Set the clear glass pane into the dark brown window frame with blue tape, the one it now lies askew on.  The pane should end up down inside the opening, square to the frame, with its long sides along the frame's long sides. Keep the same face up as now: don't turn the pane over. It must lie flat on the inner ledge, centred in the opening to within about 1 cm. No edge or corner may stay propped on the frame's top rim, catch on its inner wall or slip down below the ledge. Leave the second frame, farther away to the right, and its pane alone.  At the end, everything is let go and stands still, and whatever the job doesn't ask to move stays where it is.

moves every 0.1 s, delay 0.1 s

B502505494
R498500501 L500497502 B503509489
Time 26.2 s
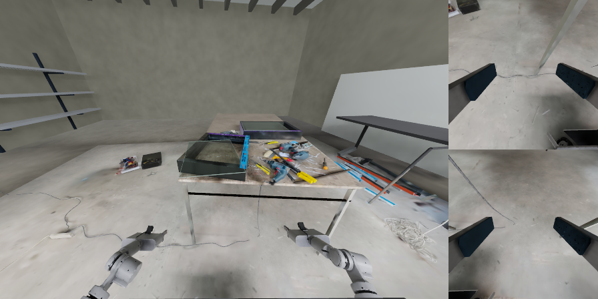C526 R604699371502565576600497500094e604649242 L393704367499569573600502499094e388649240 E500526

R498500501 L500497502 B505513484
L499498501 B506516482
L499498501 B507517480
L500498502 B507518480
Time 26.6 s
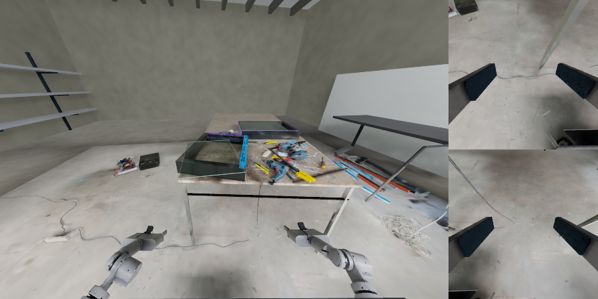C526 R604699371502565576600497500094e604649242 L393704367499569573600502499094e388649240 E500526

L500498501 B507518480
L500498501 B507518480
B507518480
L499498502 B507517479
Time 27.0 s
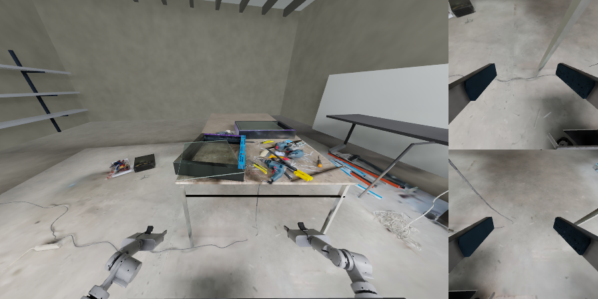C526 R604699371502565576600497500094e604649242 L393704367499569573600502499094e388649240 E500526

L499499501 B508517479
L500499501 B508517479
L500498501 B508517480
L500498502 B507518480
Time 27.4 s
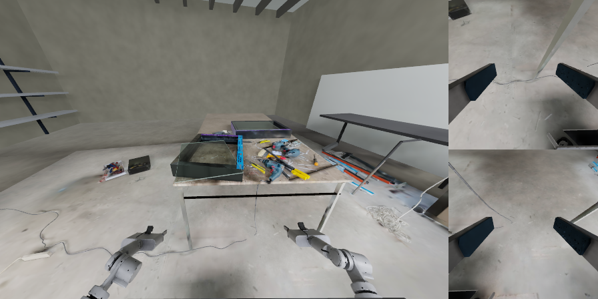C526 R604699371502565576600497500094e604649242 L393704367499569573600502499094e388649240 E500526

L500498502 B507518480
L499498501 B507518480
L500498501 B507518479
L500498501 B507517479
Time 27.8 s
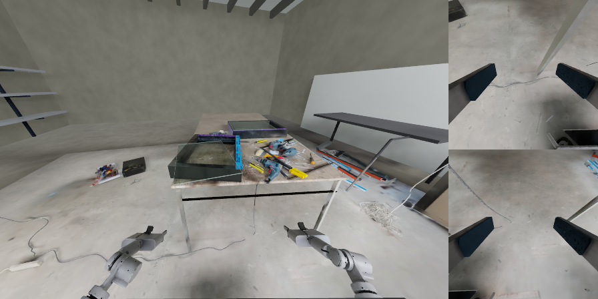C526 R604699371502565576600497500094e604649242 L393704367499569573600502499094e388649240 E500526

B507517479
L500498501 B507517480
L500498502 B507518480
L499499501 B507518480
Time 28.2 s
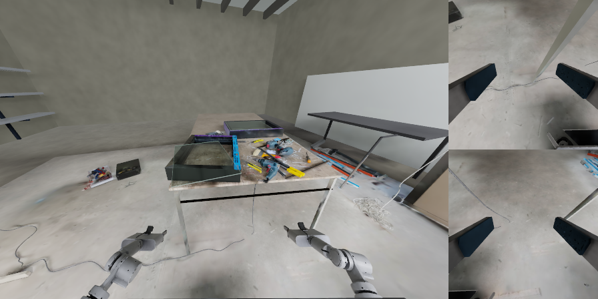C526 R604699371502565576600497500094e604649242 L393704367499569573600502499094e388649240 E500526

L500499501 B505513485
L500498501 B504509491
L500498501 B502504495
L500498501
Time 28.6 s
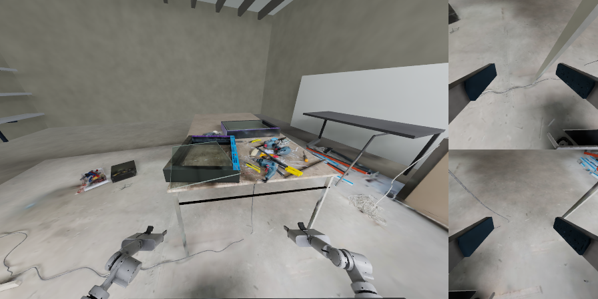C526 R604699371502565576600497500094e604649242 L393704367499569573600502499094e388649240 E500526

L500498501
L499498502
L499498502
R493494495502498497500 L503492497501501504500
R487488490504496494500 L507485493502502507500
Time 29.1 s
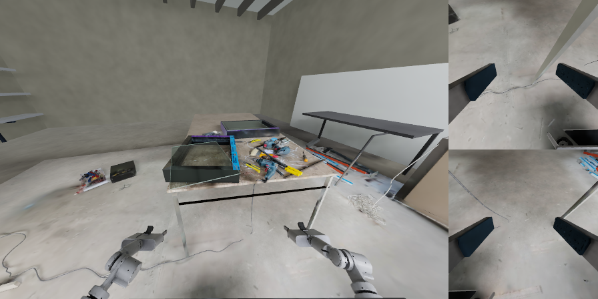C526 R603698371502565576600496500094e603649241 L393704367499568573600503499094e389649239 E500526

R478479485506493491500 L512476489503503511500
R471473481508491488500 L516470486503503514500
R468470481509491487495 L518466486503503514494
R467469482509491487495 L519465487504503514494
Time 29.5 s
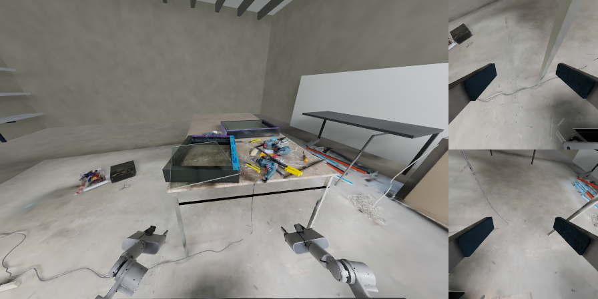C526 R593688365503556583598481510093e597649231 L398693362490565575598520495093e397650234 E500526

R467468484509491488494 L518464488504503515494e510500491
R464467485508493490500e385463479 L518465489503503515500e501491494
R463459485511492487494e389450485 L520464490503504515495
R462456485512491485500e437456477 L519461491503504515500
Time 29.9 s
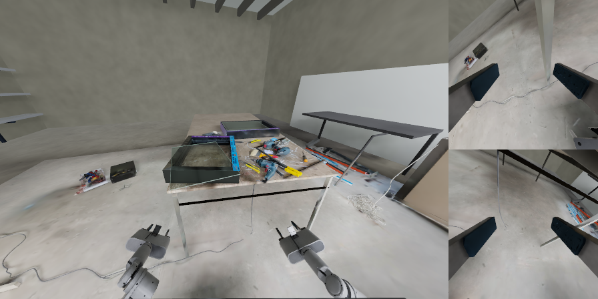C526 R580679360499547588590463521085e569644221 L407680357480558579591542493084e403650230 E500526

R461455488512491484494e451460479 L520461493504503514494e502492503
R463459491510492487495e484474478 L520460493504503515495e497491508
R466464497509492490493 L518462495504504516493
R467465498509491487495 L519461496504504515495
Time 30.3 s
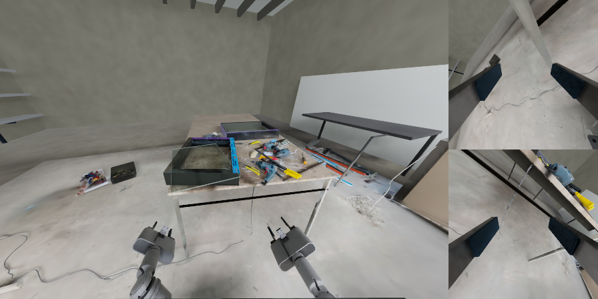C526 R564665356495532595576440525076e553636213 L415669353472549583579561491076e406650230 E500526

R468467501509492488493 L518463497504503514493
R467467503508491489495e514501496 L519464498503503515495e502497519
R468468506508491488494e515504501 L518465499503503515493e500497522
R469467508509491487495 L518464500504503515495
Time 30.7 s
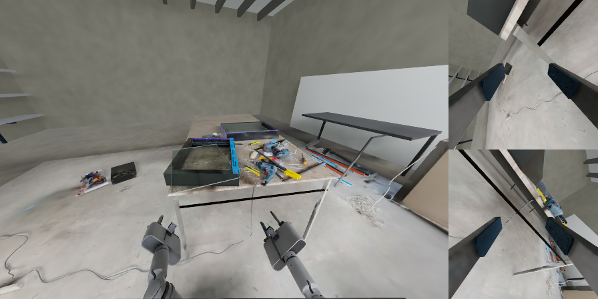C526 R550653356487521597560424525067e556636210 L423655352466538586563577491067e410650235 E500526

R469469511509491488493 L517467501504503515494
R471471513509491487495 L517468502504503514500
R472472515509491488494 L517470502504503514494
R472474517509490488500 L516472503503504514495
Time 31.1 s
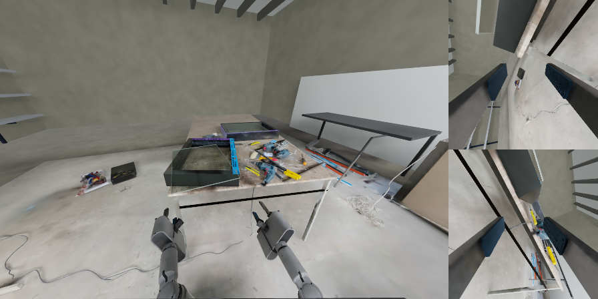C526 R537640362477511597541411520058e559639216 L431642352463525589543590493058e413649240 E500526

R472476520509490487495 L515473504503503515494
R474477522509491487500 L515475504504503515500
R476479525510491487500e522515542 L515478505504504515500
R477481527510491487500e529514548 L513481505504503515500
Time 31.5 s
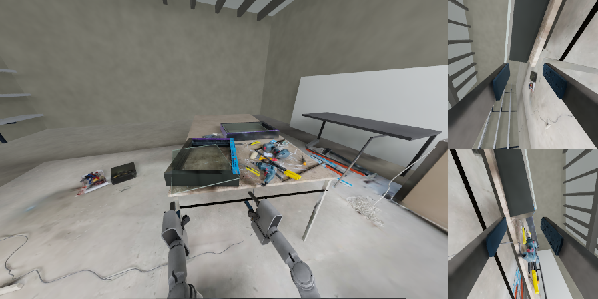C526 R525631370464504593521403512053e564643229 L437631354463513592522598495052e416648245 E500526

R482487525508492488495 L510484505503502512500e504501502
R486489523506493490495 L509488505502503510500e504501498
R490493517505495493500 L507493503502502508495
R493494513504497495500e517502524 L504495502502501506495
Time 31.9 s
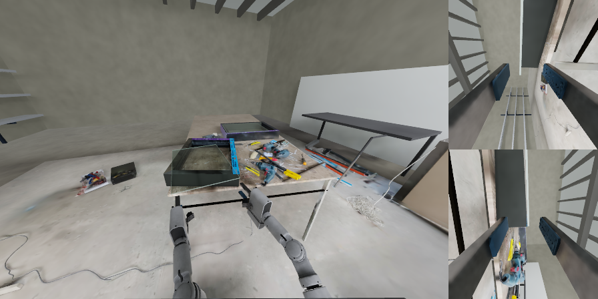C526 R517625381454500589504400502048e574646246 L442625356465503594505600499050e417648246 E500526

R497497507502498497500 L502496502501501503500
R500498502 Le502502498
Le502502497
hold
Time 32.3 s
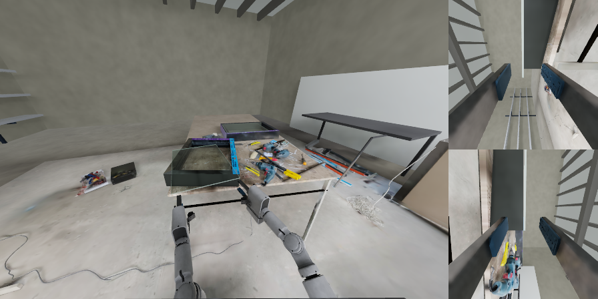C526 R516624383452499588500400499048e578646252 L443625357466500594500600500047e417648247 E500526

hold
hold
R497500504500500500494 L498499504500500500495
R495499508500500500494 L497498509500500500495
R491498513500500500493 L495497515500500500493
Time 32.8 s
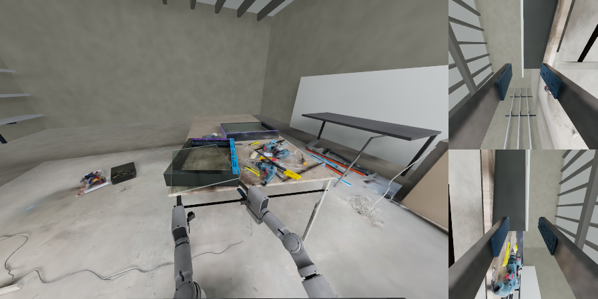C526 R515625384452500588500400500044e578646253 L442625358466500594500600500043e417648247 E500526

R488497517500500500495 L493496519500500500495
R488497519500500500493 L493496521500500500493
R489497519500501500495 L493496521500500500495
R491497517500500500493 L493497519500500500493
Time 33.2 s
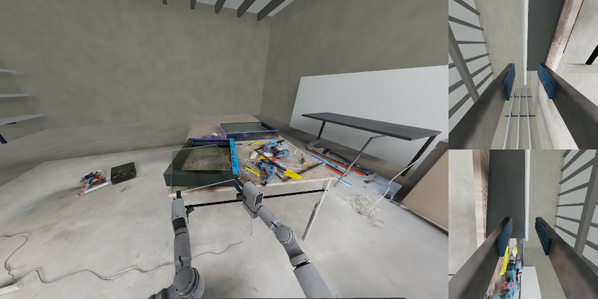C526 R511625391452500588500400501034e575644260 L439623366466500594501600500034e416647252 E500526

R493498515500500500495e506494520 L494499516500500500495
R496499513500500500493 L496499513500500500493
R496498511501500500495 L496498511501500500495
R497498509501500500493 L497499509501500500493e492498512
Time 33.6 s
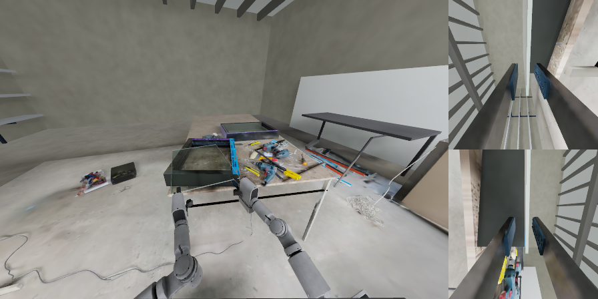C526 R508624397452500588500400501025e576641267 L437623372466500594500600500024e415646257 E500526

R498499506500500500495 L498499506500500500495e492498511
R499499503500500500479 L499499503500500500479
R500499501500500500481 L499499501500500500481
R500499500500500500491 L499499500500500500491
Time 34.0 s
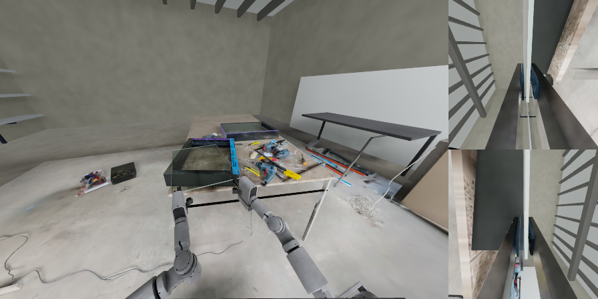C526 R507624400452500588501400500007e576640270 L436623375466500594500600500006e413646260 E500526

hold
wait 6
R499500497500502500497 L498500501500502500496
R498500494500504500497 L495500502500504500496
R496500489500505500497 L491500504500506500496
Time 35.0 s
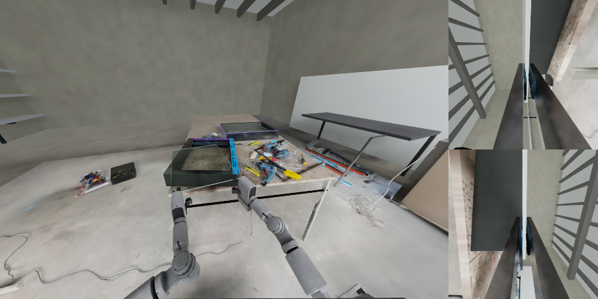C526 R506623399454500589501400500004e573640267 L435623375467500595500600500004e411646260 E500526

R494500486500507500497 L489500505500507500496
R492499486500508500497 L489500506500508500496
R493500486500508500497 L488500506500508500496
R493500486500508500497 L489500507500508500496
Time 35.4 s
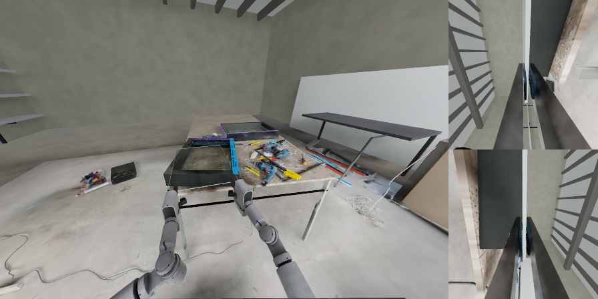C526 R504623393463499593501400500004e559639257 L431623377478500598500600500004e399647259 E500526

R491500487499508500497 L489501508500508500496
R491499488500508500497 L489500508500507500496e471488494
R491500488500508500497 L489500508500507500496e470477492
R492498489499507500497 L491499507500507500496
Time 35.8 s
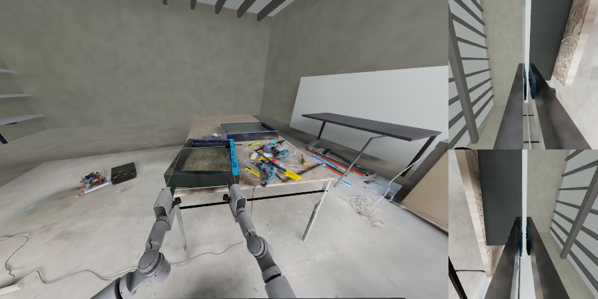C526 R501626388475499597500400499004e549636248 L426626381490500599500600500004e386648258 E500526

R493497491499506501496 L492498507500506500496
R495499493499505501497 L493499507500505501496
R495500494500504500497 L494499506500504500496
R497497496500503500497e501495503 L496498504500503500496e485490503
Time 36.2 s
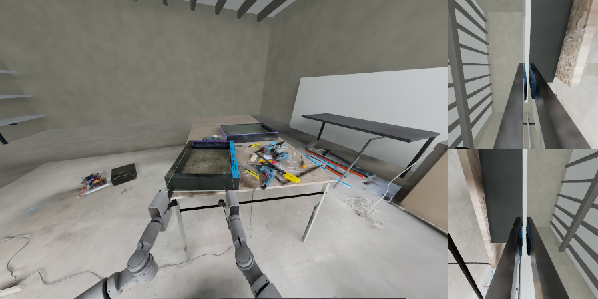C526 R498630385483499599500400500004e549635248 L423630383498500600500600500004e376645258 E500526

R498499497 L497500503500502500496
R498499499 L499499501
hold
hold
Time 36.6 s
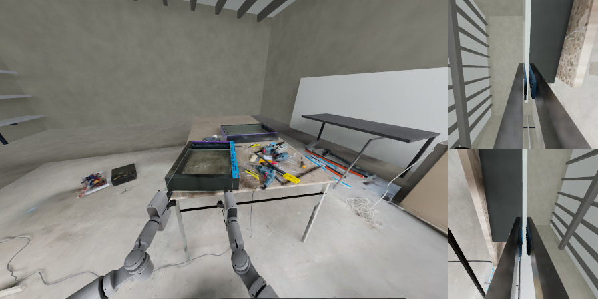C526 R497631383486499599500400499004e549635249 L422631384501500600500600500004e372644258 E500526

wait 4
R500499500
R501498500 L500498501499500500496
R501498500 L500498501
R500498502498500500496 L501498502498500500496
R499498504497500500496e500490504 L500497504e496487506
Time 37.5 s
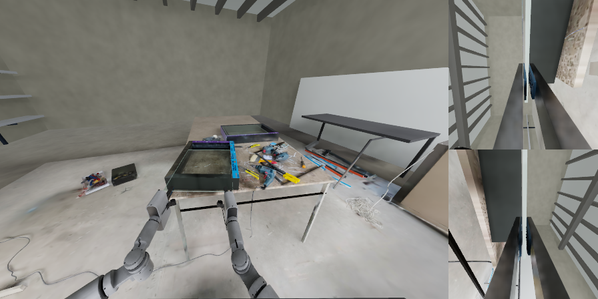C526 R497631384485500599501400500004e549635249 L422631384501501600500600499004e372644259 E500526

R500495506 L499494506499500500496e496483507
R500497508497500500496 L500497508498500500496
R499497510497500500496 L499496509
R499497511497500500496 L499497511498500500496
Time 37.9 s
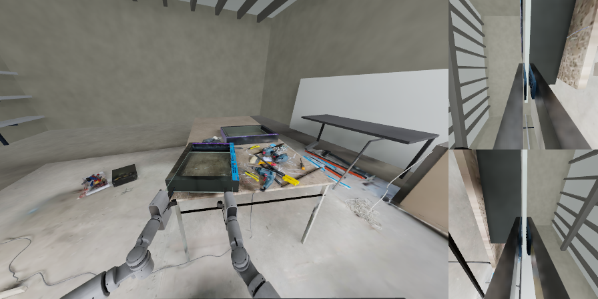C526 R497635386485503599501400503004e549635251 L422635387501504600500600496004e371643262 E500526

R499495512498500500497 L500495512
R499498513497500500497 L500497513498500500496
R500498514497500500496e500488514 L499497513497500500496e501487512
R500495514497500500497 L499496513
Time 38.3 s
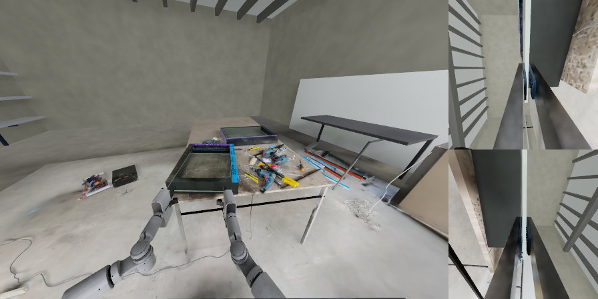C526 R496638391485506599501400506004e549633257 L422638392501508600500600492004e372642265 E500526

R500498514 L500499514498500500496
R500498514498500500497 L500497514
R500498513 L500497513498500500496
R500499513498500500496 L500498513
